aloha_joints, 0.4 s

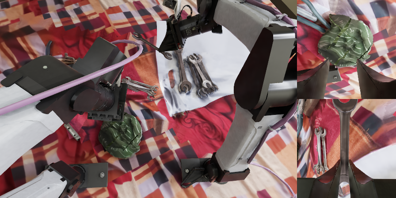R joints 3 127 100 -50 -58 -39, 435 -77 114, 8 85 -51, 79 -37 -49, 13. L joints -34 78 62 -63 0 -26, 182 89 146, 14 -9 -99, -14 -99 7, 45. Camera 104 -8 584, 27 -3 -96, -4 -100 2
[-0.598, 1.368, 1.077, -1.105, -0.005, -0.461, 0.52, 0.051, 2.214, 1.752, -0.866, -1.013, -0.688, 0.14]

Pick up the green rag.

[-0.486, 1.483, 1.008, -1.015, 0.137, 0.007, 0.52, 0.051, 2.214, 1.752, -0.866, -1.013, -0.688, 0.00]
